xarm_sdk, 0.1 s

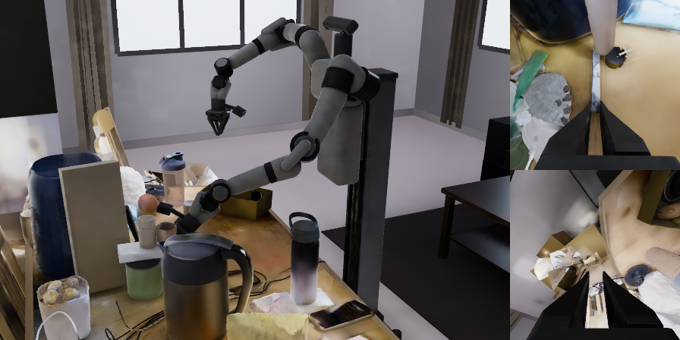R 306 -384 212, 0 1 -100, 66 75 1, 21. L 627 128 16, 65 -18 -73, -37 -93 -9, 13. Camera 913 1703 845, -32 -88 -34, -94 34 0
right.set_servo_cartesian([305.6, -383.9, 211.8, 179.4, -0.2, 138.8])
right.set_gripper_position(201)
left.set_servo_cartesian([627.3, 127.7, 15.8, -172.9, -42.3, -26.3])
left.set_gripper_position(119)

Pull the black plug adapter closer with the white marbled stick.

right.set_servo_cartesian([305.4, -383.7, 211.6, 179.5, -0.3, 138.8])
right.set_gripper_position(199)
left.set_servo_cartesian([625.5, 116.8, 16.7, -172.4, -42.1, -28.1])
left.set_gripper_position(0)
